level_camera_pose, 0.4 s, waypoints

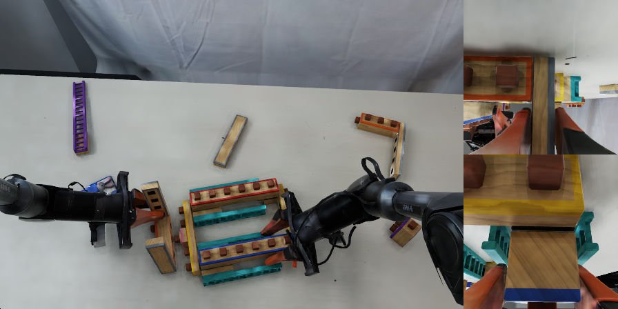R 81 706 251, -70 71 -14, 19 0 -98, 44. L -157 705 327, 85 50 17, -19 0 98, 15. Camera 758, 0 83 55, 100 0 0
R520676313430571486519500402044 L461676332585550517481500598015

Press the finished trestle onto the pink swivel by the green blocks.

R520677313431571487519500402041 L461676332585550517481500598000
